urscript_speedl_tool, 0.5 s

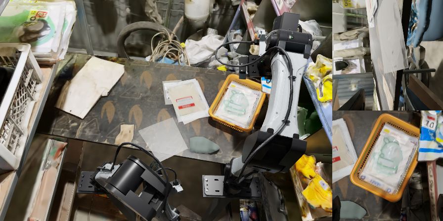R 289 571 526, 4 88 46, 100 -2 -5, 98. L -51 840 310, 6 25 97, -1 97 -25, 40. Camera 883, -1 83 56, 100 1 0

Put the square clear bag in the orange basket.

speedl(in_tool([0.000, 0.000, 0.000, 0.00, 0.00, 0.00]), a=5) # right
rq_move(0) # right
speedl(in_tool([-0.006, 0.050, 0.009, 0.17, 0.00, 0.13]), a=5) # left
rq_move(155) # left
